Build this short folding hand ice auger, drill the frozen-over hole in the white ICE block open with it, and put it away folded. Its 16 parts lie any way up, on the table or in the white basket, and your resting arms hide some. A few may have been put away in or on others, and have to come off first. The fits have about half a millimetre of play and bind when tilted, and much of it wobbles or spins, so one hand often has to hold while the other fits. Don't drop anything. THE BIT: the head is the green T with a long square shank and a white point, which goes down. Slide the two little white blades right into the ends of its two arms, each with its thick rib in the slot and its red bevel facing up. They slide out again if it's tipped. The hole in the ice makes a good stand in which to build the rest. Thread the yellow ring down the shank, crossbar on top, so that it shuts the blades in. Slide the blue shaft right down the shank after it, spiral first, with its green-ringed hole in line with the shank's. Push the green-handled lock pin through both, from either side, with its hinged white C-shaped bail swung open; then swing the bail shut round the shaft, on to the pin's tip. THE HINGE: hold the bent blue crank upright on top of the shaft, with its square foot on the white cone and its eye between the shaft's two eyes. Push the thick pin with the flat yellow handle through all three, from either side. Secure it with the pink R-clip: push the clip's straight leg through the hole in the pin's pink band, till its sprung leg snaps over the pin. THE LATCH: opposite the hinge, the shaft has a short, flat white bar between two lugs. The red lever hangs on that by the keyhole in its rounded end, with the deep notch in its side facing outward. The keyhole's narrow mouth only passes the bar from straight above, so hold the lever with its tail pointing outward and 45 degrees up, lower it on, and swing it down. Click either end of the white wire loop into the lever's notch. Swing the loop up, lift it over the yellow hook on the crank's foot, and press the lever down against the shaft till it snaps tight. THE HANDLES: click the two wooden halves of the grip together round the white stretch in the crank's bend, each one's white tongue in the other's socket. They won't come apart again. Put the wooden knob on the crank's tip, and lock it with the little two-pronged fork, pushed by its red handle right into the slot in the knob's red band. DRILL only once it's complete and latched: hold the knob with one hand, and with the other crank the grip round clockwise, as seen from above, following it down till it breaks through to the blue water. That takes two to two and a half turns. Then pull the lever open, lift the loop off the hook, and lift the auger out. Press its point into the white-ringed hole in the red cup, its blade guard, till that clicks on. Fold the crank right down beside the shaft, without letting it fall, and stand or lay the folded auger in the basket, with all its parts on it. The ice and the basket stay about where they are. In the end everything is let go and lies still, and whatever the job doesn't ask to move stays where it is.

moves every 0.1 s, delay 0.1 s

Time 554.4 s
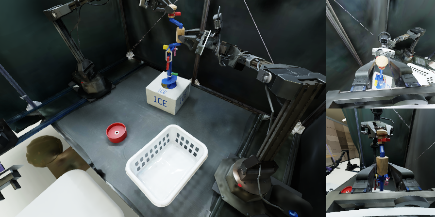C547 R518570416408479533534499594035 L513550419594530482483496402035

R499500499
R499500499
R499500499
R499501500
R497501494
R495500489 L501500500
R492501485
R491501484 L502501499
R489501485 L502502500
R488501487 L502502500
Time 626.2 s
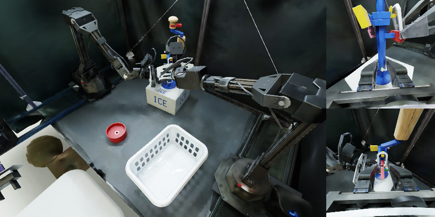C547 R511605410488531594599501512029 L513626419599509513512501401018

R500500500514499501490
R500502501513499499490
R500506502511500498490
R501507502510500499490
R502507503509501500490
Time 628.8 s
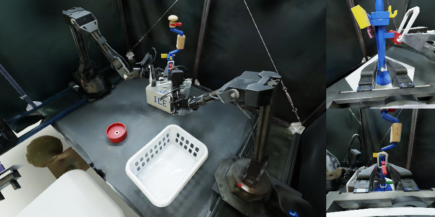C547 R510605410487468594599501514029 L513626420599509514514500401018

R503505506 L500500497
R502505505 L500500497
R502504505 L500500497
R502504505 L500500497
R502504505 L500500497
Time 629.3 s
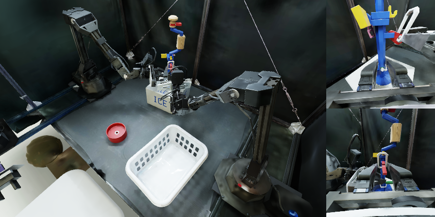C547 R510605410487468594599501514029 L513626420599509514514500401018

R502504505 L500500497
R502504505 L500500497
R502504505 L500500497
R502504505 L500500497
R502504505 L500500497
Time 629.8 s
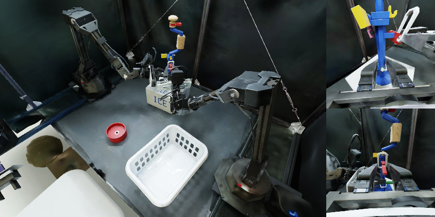C547 R510605410487468594599501514029 L513626420599509514514500401018

R502504505 L500500497
R502504505 L500500497
R502504505 L500500497
R502504505 L500500497
R502504505 L500500497
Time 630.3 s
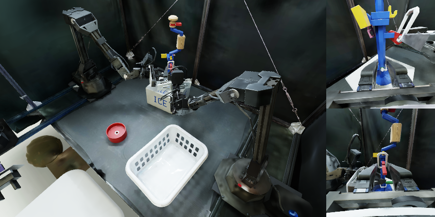C547 R510605410487468594599501514029 L513626420599509514514500401018

R502504505 L500500497
R502504505 L500500497
R502504505 L500500497
R502504505 L500500497
R502504505 L500500497
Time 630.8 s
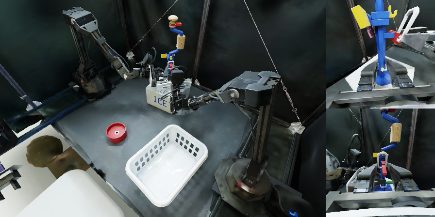C547 R510605410487468594599501514029 L513626420599509514514500401018

R502504505 L500500497
R502504505 L500500497
R502504505 L500500497
R502504505 L500500497
R502504505 L500500497
R502504505 L500500497
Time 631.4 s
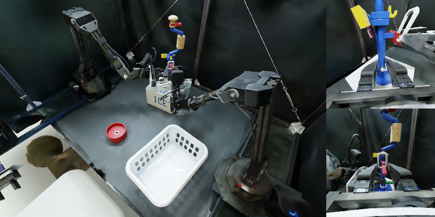C547 R510605410487468594599501514029 L513626420599509514514500401018

R502504505 L500500497
R502504505 L500500497
R502504505 L500500497
R502504505 L500500497
R502504505 L500500497
R502504505 L500500497
R502504505 L500500497
R502504505 L500500497
R502504505 L500500497
R502504505 L500500497
R502504505 L500500497
R502504505 L500500497
R502504505 L500500497
R502504505 L500500497
R502504505 L500500497
R502504505 L500500497
R502504505 L500500497
R502504505 L500500497
R502504505 L500500497
R502504505 L500500497
R502504505 L500500497
R502504505 L500500497
R502504505 L500500497
R502504505 L500500497
R502504505 L500500497
R502504505 L500500497
R502504505 L500500497
R502504505 L500500497
R502504505 L500500497
R502504505 L500500497
R502504505 L500500497
R502504505 L500500498
R502504505 L500500498
R502504505 L500500497
R502504505 L500500497
R502504505 L500500497
R502504505 L500500498
R502504505 L500500497
R502504505 L500500497
R502504505 L500500497
R502504505 L500500497
R502504505 L500500497
R502504505 L500500498
R502504505 L500500497
R502504505 L500500497
R502504505 L500500498
R502504505 L500500497
R502504505 L500500497
R502504505 L500500497
R502504505 L500500497
R502504505 L500500497
R502504505 L500500497
R502504505 L500500497
R502504505 L500500497
R502504505 L500500497
R502504505 L500500497
R502504505 L500500497
R502504505 L500500497
R502504505 L500500497
R502504505 L500500497
R502504505 L500500498
R502504505 L500500497
R502504505 L500500497
R502504505 L500500497
R502504505 L500500498
R502504505 L500500498
R503503505 L500500498
R502504505 L500500498
R502504505 L500500498
R502504505 L500500498
R503503505 L500500498
R503503505 L500500498
R502504505 L500500498
R502504505 L500500498
R503503505 L500500498
R502504505 L500500498
R502504505 L500500498
R503503505 L500500497
R503503505 L500500498
R502504505 L500500498
R502504505 L500500498
R503503505 L500500498
R503503505 L500500498
R502504505 L500500497
R502504505 L500500498
R503503505 L500500498
R503503505 L500500498
R502504505 L500500498
R502504505 L500500498
R503504503 L500500498
R504504501 L500500497
R504506500 L500500498
R505506500 L500500498
R505505500499501500516 L500500497
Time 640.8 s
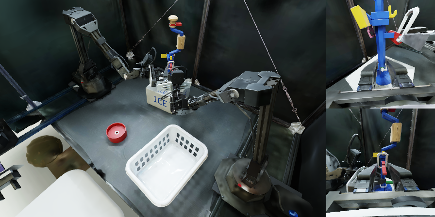C547 R510605410487468594599501514029 L513626420599509513513501401018

R505506501498501499515
R505506501498501499512
R505504501
R505503501
R505502502
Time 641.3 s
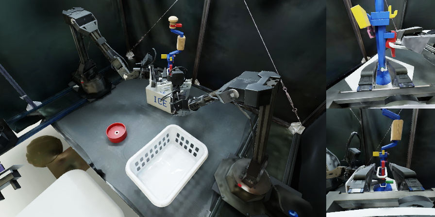C547 R510606410486469594599501515042 L513626419599509512512502401018

R504501501
R503500501
hold
hold
hold
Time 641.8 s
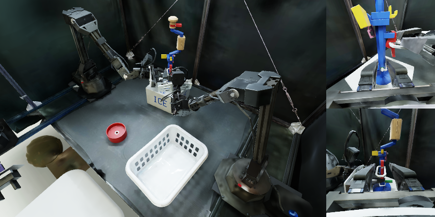C547 R511607410487470594599501514042 L513626419599509513513502401018

hold
hold
hold
hold
hold
hold
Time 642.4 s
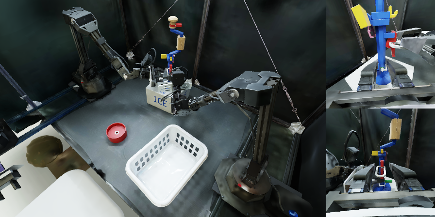C547 R511607410487470594599501514042 L513626419599509513513501401018

hold
hold
hold
hold
hold
hold
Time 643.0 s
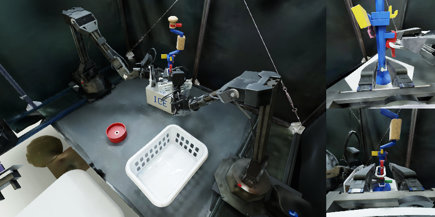C547 R511607410487470594599501514042 L513626419599509513513501401018

hold
hold
hold
hold
hold
hold
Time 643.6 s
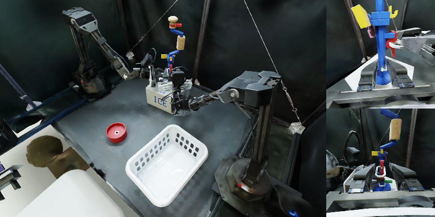C547 R511607410487470594599501514042 L513626419599509513513501401018

hold
hold
hold
hold
hold
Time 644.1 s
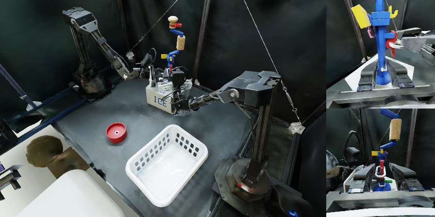C547 R511607410487470594599501514042 L513626419599509513513501401018

hold
hold
hold
hold
hold
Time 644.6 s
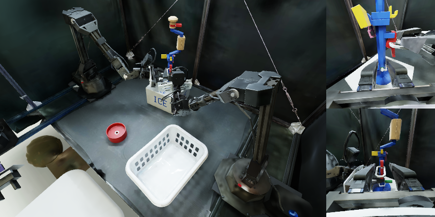C547 R511607410487470594599501514042 L513626419599509513513501401018

hold
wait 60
R501500494497500500500
R501499489494500499500
R500499483492500499500
R497500481491499499500
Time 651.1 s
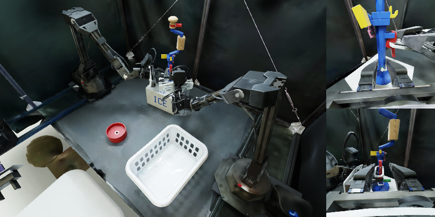C547 R512606409488474596599501512042 L513626419599509513513501401018

R497500480490499499500
R498501481490499499500
R499502481490499499500 L500498500
R499501481490499499500 L500496500
R495501476492498499515 L500489500
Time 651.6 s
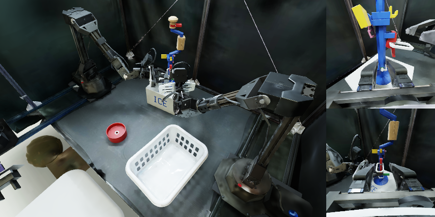C547 R513605401488488598599501512042 L513626419599509513513501401018

R491502470494497499515 L500483500
R481506467495493499508 L500478500
R474510468494490498500 L500474500
R471512470494490497500 L500474500
R469514472494489497500 L500472500
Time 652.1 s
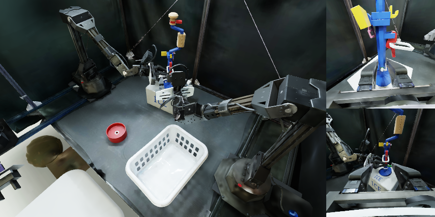C547 R507606389480497598598501520057 L513622419599511513513502401018

R467516472494488497500 L501471499
R466517473494487496500 L501470500
R465517473494487496500 L501469500
R465518473493486496500 L501469499
R465518473494486496500 L501469500
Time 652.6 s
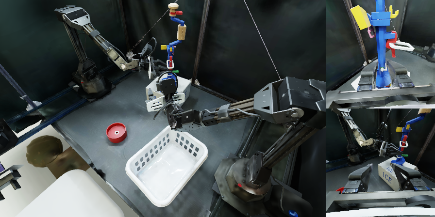C547 R494612378463506593593500537057 L513614419599511513513502401018

R465518472494486495500 L500469499
R464517471494486495500 L500469499
R464516471494486495500 L501469499
R464516470494486496500 L500472499
R465516470494486496500 L500472498
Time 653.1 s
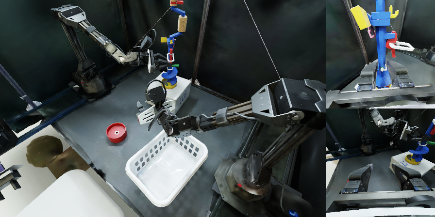C547 R482618367448517584585499553057 L513607419599511513513502401018

R466515469495486496500 L500474497
R468515468495486495500 L498476495501502498490
R468515467495486495500 L495477492501503498490
R470515468495487496500 L494479489501503498490
R471515467495487496500 L490482484501505497490
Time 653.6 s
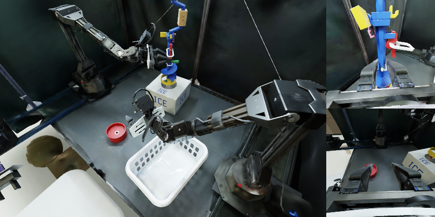C547 R469626353433529569572499570057 L512600419599511512512504401018

R471515465495486495500 L486485480501506497490
R480510476497490497500 L479488475502508498490
R488504487499495499500 L475492473502509499490
R493500495 L472494471502510498490
R493500497 L470495469502510498490
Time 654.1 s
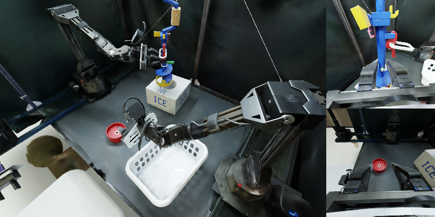C547 R463630344427535558562499579057 L505597410599510503502506400018

R493500497 L480496479502507499490
R494500496 L479496478501507499490
R496500497 L476497477501508499490
R497500498 L477496478501507499490
L475496475501509499490
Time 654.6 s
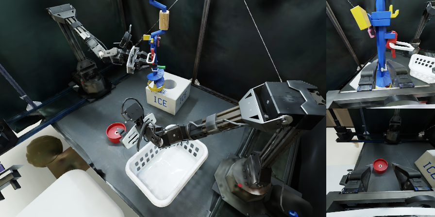C547 R462630343426535558561499579057 L495596399599509492491507401018

L473498473501509499490
L476497477501508499490
L475498474501509499490
L473498473501509499490
L475498475501508499490
